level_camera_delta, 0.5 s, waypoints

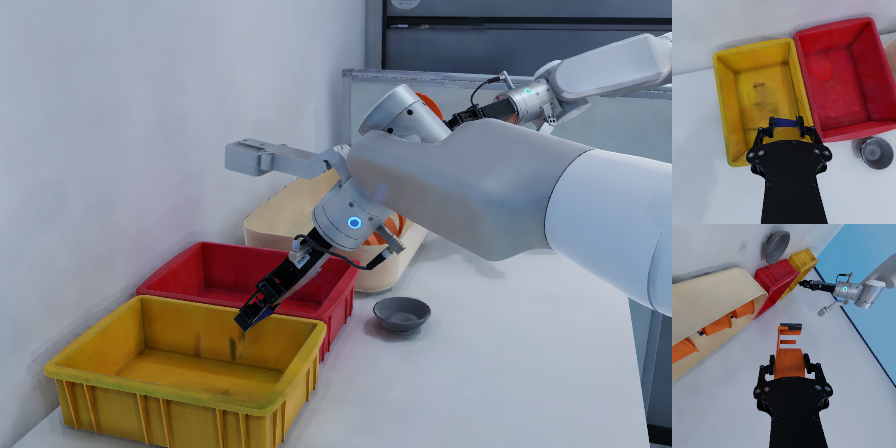R 144 240 1013, -83 17 -53, 33 -62 -71, 53. L -77 346 683, -57 77 28, 46 3 89, 40. Camera 453, 0 35 94, 100 0 0

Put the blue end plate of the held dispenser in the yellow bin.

R500500500500500500459 L476558474501484494460
